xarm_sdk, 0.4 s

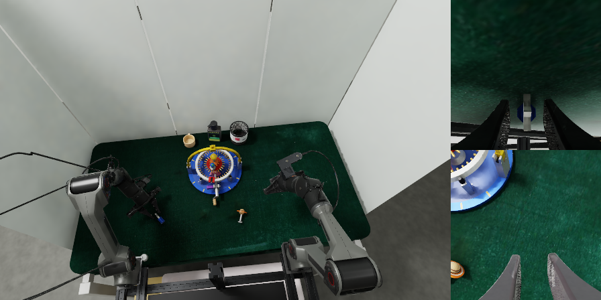R 250 -254 182, 52 22 -83, 38 -93 -1, 22. L 214 244 23, -46 -42 -78, 68 -73 0, 28. Camera -141 -42 1051, 53 -3 -85, -8 -100 -1
right.set_servo_cartesian([250.1, -254.2, 181.7, -179.5, -34.1, 22.0])
right.set_gripper_position(190)
left.set_servo_cartesian([214.5, 244.5, 22.8, -179.8, 38.7, 43.0])
left.set_gripper_position(237)

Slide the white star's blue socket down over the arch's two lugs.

right.set_gripper_position(203)
left.set_servo_cartesian([206.2, 237.8, 16.9, -179.9, 40.0, 42.5])
left.set_gripper_position(248)
